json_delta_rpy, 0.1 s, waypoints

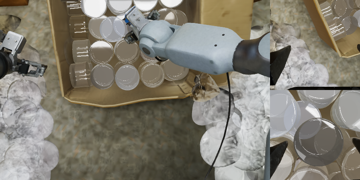R 690 -17 253, 63 14 -76, 57 -75 33, 101. L 470 297 421, 47 -13 -87, -35 -93 -5, 101. Camera 103 4 1195, 33 0 -94, -1 -100 0

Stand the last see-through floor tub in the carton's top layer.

{"right": {"position": {"x": -50.1, "y": -9.3, "z": 40.0}, "rotation": {"roll": 0.5, "pitch": 0.3, "yaw": 0.3}}, "left": {"position": {"x": 0.1, "y": -0.3, "z": -0.4}, "rotation": {"roll": 0.3, "pitch": -0.4, "yaw": 0.4}, "grip": 1.00}}
